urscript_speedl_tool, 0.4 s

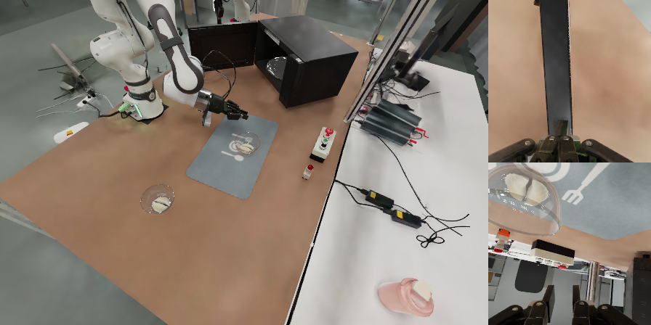R 43 620 722, 91 40 3, -11 17 98, 25. L -111 472 1325, 0 100 0, -31 0 95, 0. Camera 772, 5 80 59, 100 -6 0

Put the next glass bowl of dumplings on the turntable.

speedl(in_tool([0.078, -0.028, 0.001, 0.05, 0.00, 0.03]), a=5) # right
rq_move(183) # right
speedl(in_tool([0.000, 0.000, 0.000, 0.00, 0.00, 0.00]), a=5) # left
rq_move(254) # left
